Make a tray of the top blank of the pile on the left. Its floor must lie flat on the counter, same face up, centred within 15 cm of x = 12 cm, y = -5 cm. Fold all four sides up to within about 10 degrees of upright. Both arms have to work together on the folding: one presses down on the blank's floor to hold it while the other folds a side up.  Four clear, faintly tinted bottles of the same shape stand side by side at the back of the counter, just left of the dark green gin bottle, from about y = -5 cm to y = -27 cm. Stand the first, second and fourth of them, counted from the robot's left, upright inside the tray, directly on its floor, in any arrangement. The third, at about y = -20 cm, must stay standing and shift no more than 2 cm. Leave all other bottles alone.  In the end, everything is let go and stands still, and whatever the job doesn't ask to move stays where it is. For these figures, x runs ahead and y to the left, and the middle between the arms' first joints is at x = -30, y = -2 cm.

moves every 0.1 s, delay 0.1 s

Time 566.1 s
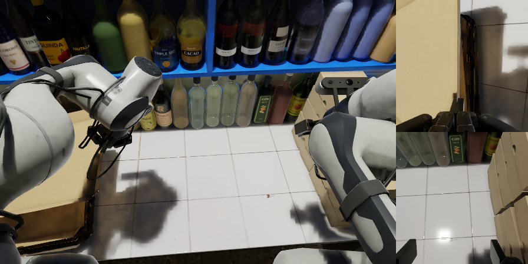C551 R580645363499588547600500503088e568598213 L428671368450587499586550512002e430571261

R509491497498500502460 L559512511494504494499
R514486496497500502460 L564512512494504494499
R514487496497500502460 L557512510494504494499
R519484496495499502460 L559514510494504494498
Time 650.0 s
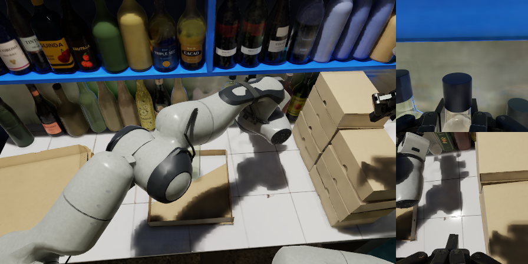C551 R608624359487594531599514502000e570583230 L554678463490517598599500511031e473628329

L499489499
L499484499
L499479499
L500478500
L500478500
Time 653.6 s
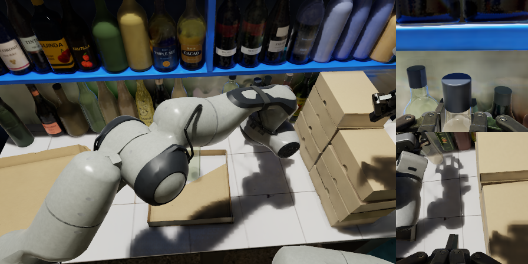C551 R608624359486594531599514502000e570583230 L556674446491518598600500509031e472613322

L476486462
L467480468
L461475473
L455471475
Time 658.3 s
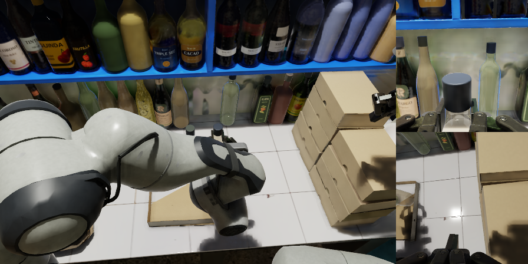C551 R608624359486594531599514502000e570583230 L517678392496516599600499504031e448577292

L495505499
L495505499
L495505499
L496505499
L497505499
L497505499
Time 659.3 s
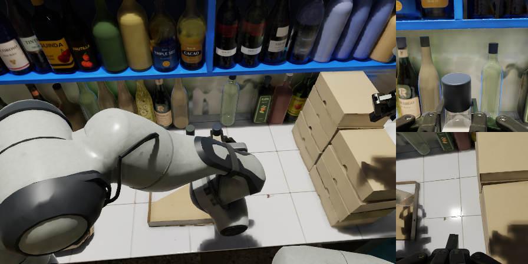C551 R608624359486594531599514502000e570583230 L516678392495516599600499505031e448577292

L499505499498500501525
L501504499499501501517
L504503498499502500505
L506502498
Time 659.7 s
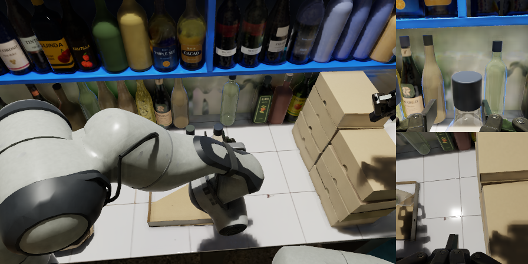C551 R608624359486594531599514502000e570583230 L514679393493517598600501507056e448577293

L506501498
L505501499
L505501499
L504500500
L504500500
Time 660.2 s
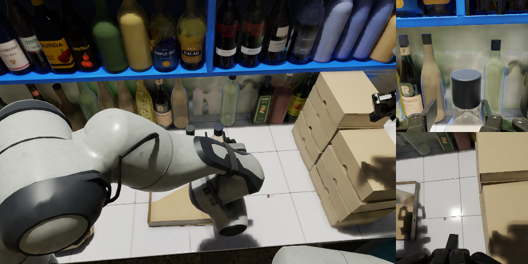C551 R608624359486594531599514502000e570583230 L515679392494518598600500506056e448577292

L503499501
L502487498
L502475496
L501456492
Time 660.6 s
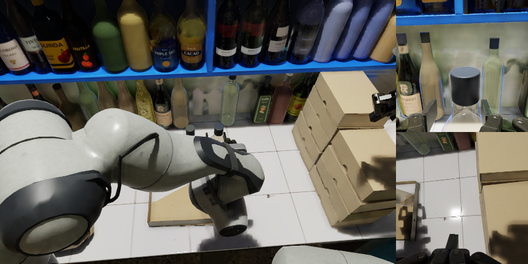C551 R608624359486594531599514502000e570583230 L516679392495519598600501505056e447577291

L499437489
L496426486
L492421484
L490432485
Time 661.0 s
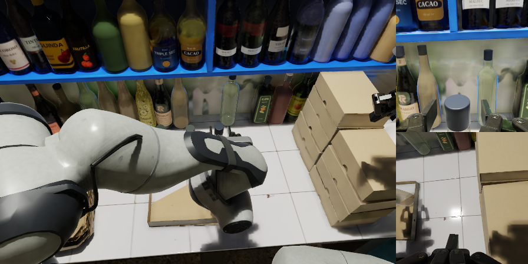C551 R608624359486594531599514502000e570583230 L519664390496518598600501503056e441574285

L488445486
L487466490
L488482493
L490492496
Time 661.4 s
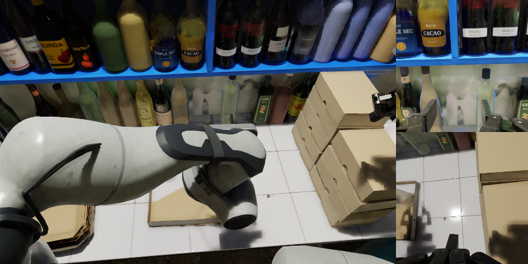C551 R608624359486594531599514502000e570583230 L518652387497517598600500503056e434571278

L491496498
L492495498
L493494499
L495493499
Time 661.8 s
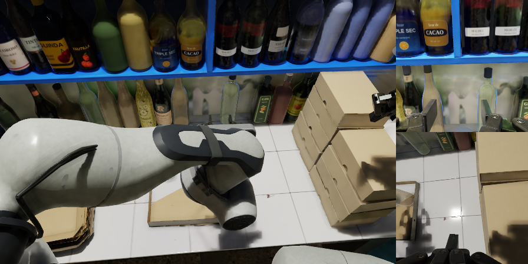C551 R608624359486594531599514502000e570583230 L517652386496518598600500504056e433571277

L496493499
L496495499
L497497500
L498500500
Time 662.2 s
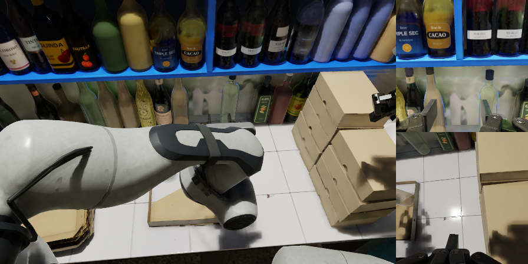C551 R608624359486594531599514502000e570583230 L516650386495518598600500505056e432570276

hold
hold
hold
hold
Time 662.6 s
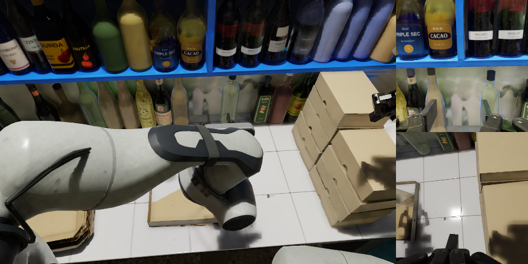C551 R608624359486594531599514502000e570583230 L516650386495517598600500505056e432570276

hold
hold
hold
hold
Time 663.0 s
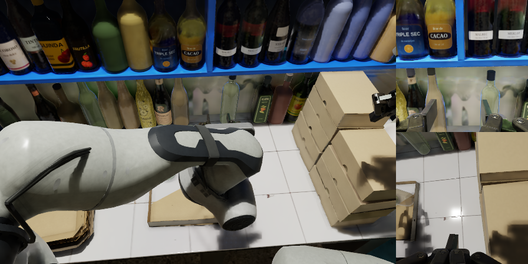C551 R608624359486594531599514502000e570583230 L516650386495517598600500505056e432570276

hold
hold
hold
hold
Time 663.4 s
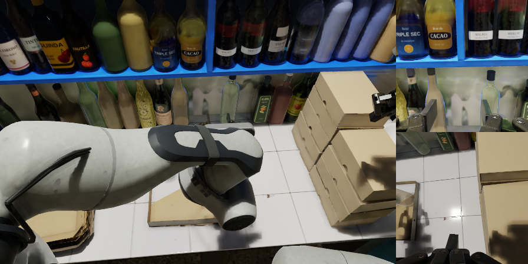C551 R608624359486594531599514502000e570583230 L516650386495517598600500505056e432570276

hold
hold
hold
hold
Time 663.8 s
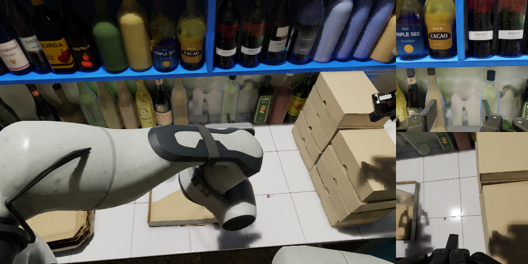C551 R608624359486594531599514502000e570583230 L516650386495517598600500505056e432570276

done
